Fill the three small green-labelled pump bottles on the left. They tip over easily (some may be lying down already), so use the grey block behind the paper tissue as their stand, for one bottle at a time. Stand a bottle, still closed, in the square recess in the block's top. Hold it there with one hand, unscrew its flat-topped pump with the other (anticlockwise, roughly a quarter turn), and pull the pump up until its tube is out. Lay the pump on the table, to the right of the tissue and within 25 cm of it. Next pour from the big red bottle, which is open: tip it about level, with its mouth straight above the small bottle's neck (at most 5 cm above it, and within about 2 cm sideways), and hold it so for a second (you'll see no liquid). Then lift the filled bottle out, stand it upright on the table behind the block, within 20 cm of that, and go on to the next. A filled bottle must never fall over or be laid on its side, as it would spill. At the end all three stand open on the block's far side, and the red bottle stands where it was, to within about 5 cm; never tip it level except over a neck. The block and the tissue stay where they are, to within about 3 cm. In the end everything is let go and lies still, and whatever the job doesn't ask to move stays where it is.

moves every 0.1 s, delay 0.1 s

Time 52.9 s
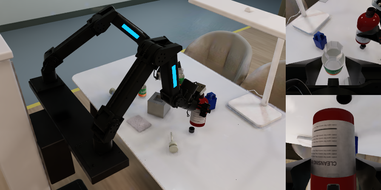C535 R570691496564559549434510574063 L550680537569562463452500412044

R538497512518503495490 L532505517500487500490
R528492508514502495490 L520503510500491500490
R516501508511500495490 L514512506499490500490
R509513511509498495490 L514520506499488500490
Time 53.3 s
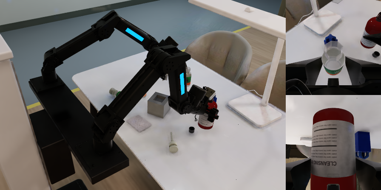C535 R580696496568554550439503579063 L559681542573562472464501407044

R508523511508497495490 L517525508499486500490
R506510509507497495490 L512515506500491500490
R500502506505497498490 L509518505500491498490
R496502503502497500490 L508526504500489498490
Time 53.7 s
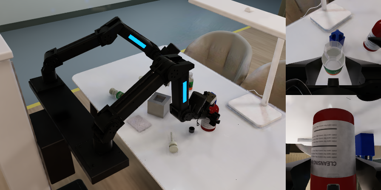C535 R583701498570547554439501579063 L563690544576563482477500403044

R496502503502497500490 L507534502500488499490
R496502503502497500490 L504525501500491500490
R496502503502497500490 L505516501500495498490
R496502503502497500490 L506511501500497497490
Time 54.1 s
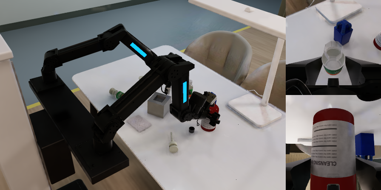C535 R583701498570547554439501579063 L564701545576564491488500401044

R496502503502497500490 L504515503500498498490
R496502502 L502515501
R497502502 L503511501
R497502502 L503507501
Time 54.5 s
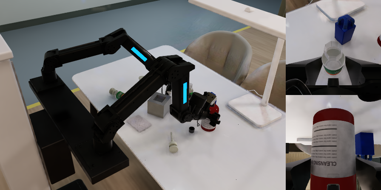C535 R583701498570545555438500579063 L564706545577563492490500401044

R497502502 L503506501500499498490
R497502501 L503506501
R497502501 L503507501
R497502502 L502507501
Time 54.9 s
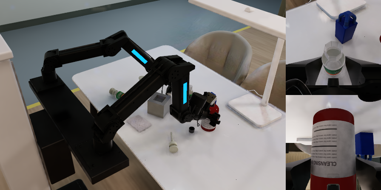C535 R583701498570545555438500578063 L564709545577563492490500400044

R497502502500499501521 L502504500500499499523
R497502501500499501521 L502501501500498499523
R498502501500500501515 L502501500500499499516
L501502499
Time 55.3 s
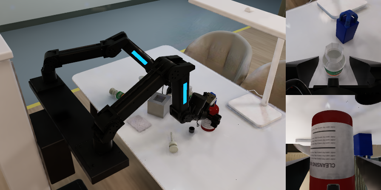C535 R583702498569546556437499578081 L565710546578562493491500400065

L500502499
L500503499
L500503499
L500503499
L500503499
L500503499
L500503499
hold
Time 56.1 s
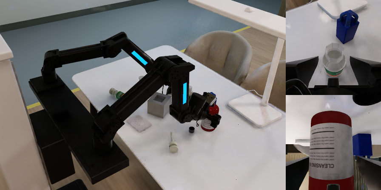C535 R582702499569546556437499578081 L565710546578562493491500400066

hold
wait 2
R490491492 L495487500
R481483484 L489473501
R472468479 L483454504501502500500
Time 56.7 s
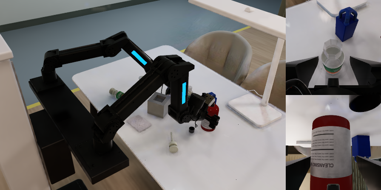C535 R579702496568548555437499578081 L563710545577563493491499400066

R468458476503500499500 L480442508503504500500
R470451489506503505500 L472444512504508503506
R473447502509506511500 L465451513505511507506
R473449512511508515496 L458458513504513508507
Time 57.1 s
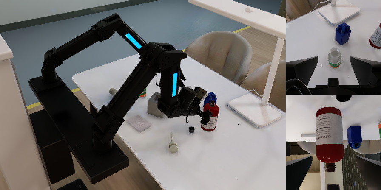C535 R568686490567548556439493579081 L554689548575565490486502401069

R473457512510509519500 L454462513504514509505
R477470509508509518493 L456473511503514507507
R481477507507508515495 L459483510502513505505
R483481506506507513500 L461489508501512504500
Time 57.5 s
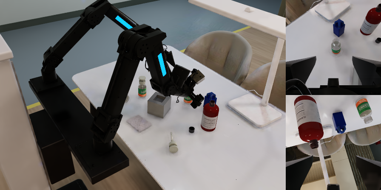C535 R559669495563554556450472582077 L539676554568572483471504404078

R489486504504505509500 L474493504500508503500
R490486505504505508495 L475493506500508502500
R487485505504506510495 L468496507500509502500
R485480508506507511500 L460497510499510502500
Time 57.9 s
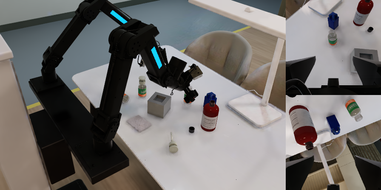C535 R553664498559559555460462583074 L528674557563574476461503408079

R490486505504506507500 L472497509500507501500
R490490504504506507495 L474497506499508500505
R488489505504507509495 L469498506499510500505
R486484509506508510500 L461498509498511501500
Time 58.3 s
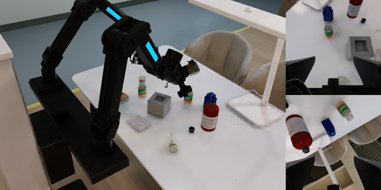C535 R548660500556562554472453583071 L517674560559575469452501412082

R491488505504506507500 L471499508500507501500
R490492504503506508495 L474505504499508500500
R488492505504507509495 L472510504498511498500
R485489508505508510500 L465516507496512498500
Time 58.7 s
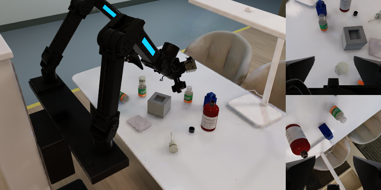C535 R544657503553566554484446582067 L507675564556574463444501417083

R491492504503506507500 L474512506497508499500
R491494504503507507495 L483517501497508498500
R488494505504508508495 L488524499497508495500
R486493508504509509500 L485531499496508495500
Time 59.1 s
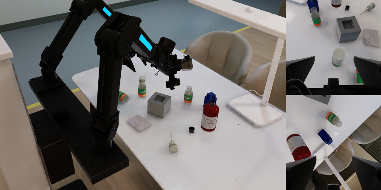C535 R539655506550569553497441581064 L499682567553571454436499423083

R491494504503507507500 L488521502497506496500
R497496500501504503500 L494515501498505496500
R501498498 L497514499497505496500
R502496499 L496515498497504497500
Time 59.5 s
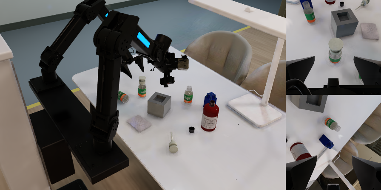C535 R535654508548571552507439579063 L495692567553567448430500428083

R502496499 L495513498497503498500
R502496499 L497508499498502498500
R502496499 L497506498498502498500
R502496499 L497505499
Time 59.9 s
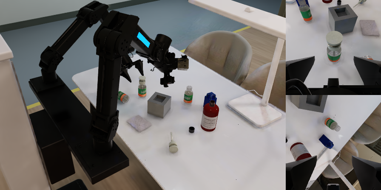C535 R535654508548571552507438579063 L494697567553565445428500431083

R502497499 L497505499498502499500
R502496499 L497506499
R501497499 L497505498498501499500
R501497499 L497502498
